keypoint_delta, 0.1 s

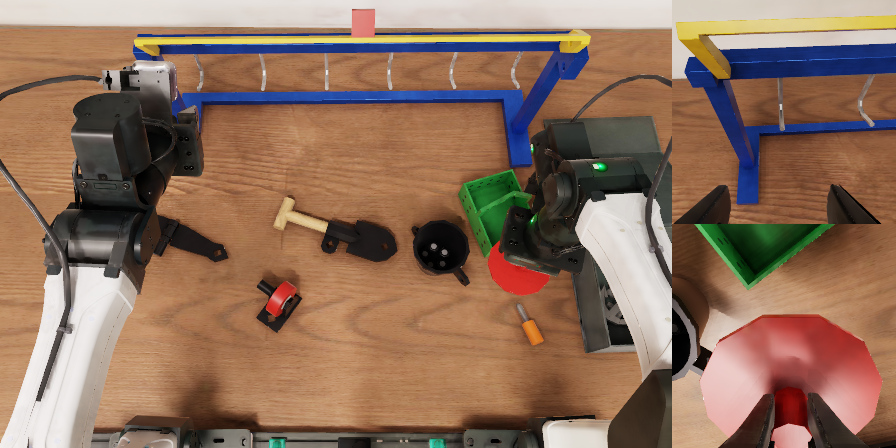R 268 761 219, 0 100 -2, 95 -1 -31, 17. L -198 608 361, 3 51 86, 100 -1 -4, 46. Camera 898, 0 94 34, 100 0 0

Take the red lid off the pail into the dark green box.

R570491477518500506482500507 L500500500504500500495500500
